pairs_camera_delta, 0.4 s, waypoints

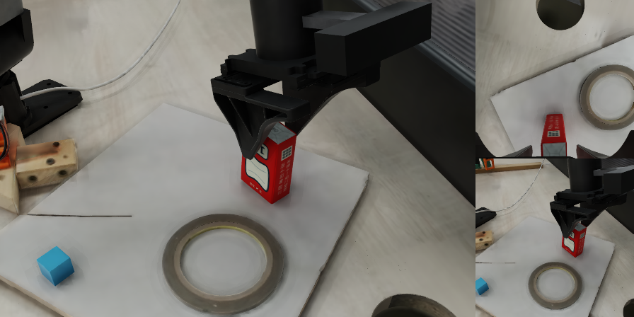R 30 -22 471, 15 88 45, -78 38 -50, 54. Camera 358, 1 -77 -64

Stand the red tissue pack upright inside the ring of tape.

position x=+0 y=+0 z=+0 rotation rx=+0.1 ry=-0.1 rz=-0.2 grip=-40
